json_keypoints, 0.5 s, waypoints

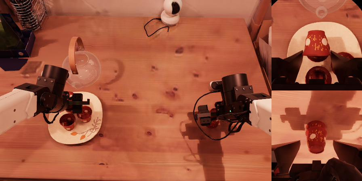R 390 -258 56, 42 6 -91, -12 99 1, 69. L 423 220 70, 48 0 -88, -1 -100 0, 51. Camera -12 -10 769, 58 1 -82, 0 -100 -1
{"right": {"points": [339.9, -264.4, 164.8, 395.4, -301.7, 55.6, 384.5, -213.3, 56.2]}, "left": {"points": [365.7, 220.3, 175.9, 422.5, 184.3, 70.3, 423.3, 255.7, 70.6]}}

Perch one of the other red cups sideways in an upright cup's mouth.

{"right": {"points": [341.7, -264.2, 159.7, 397.5, -301.9, 50.7, 386.5, -212.7, 51.3]}, "left": {"points": [366.3, 219.5, 173.7, 423.4, 190.1, 68.2, 424.4, 247.9, 68.6]}}
